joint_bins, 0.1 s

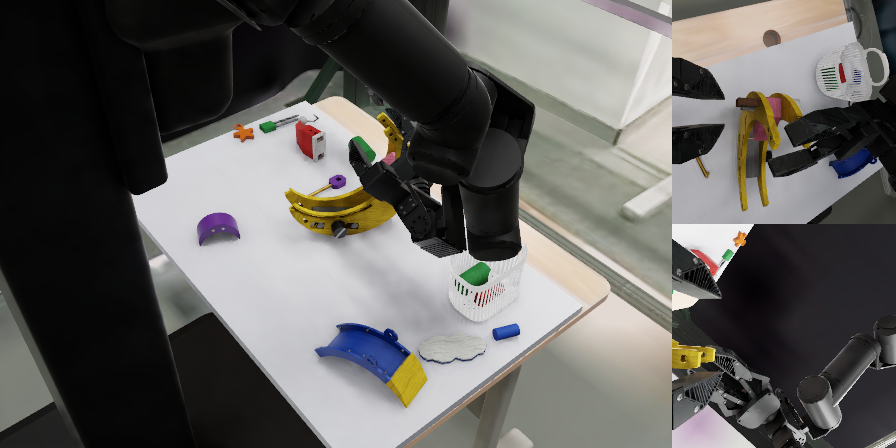R joints -45 -19 116 -33 21 -66 -63, 339 20 214, 28 95 13, 67 -29 68, 77. L joints -51 33 -66 -81 -2 15 -80, 417 75 208, -29 -42 -86, -91 40 12, 28. Camera -320 -720 898, 45 58 -68, 79 -61 0

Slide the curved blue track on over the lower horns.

128 128 128 128 128 128 128 184 128 128 128 128 128 128 128 68
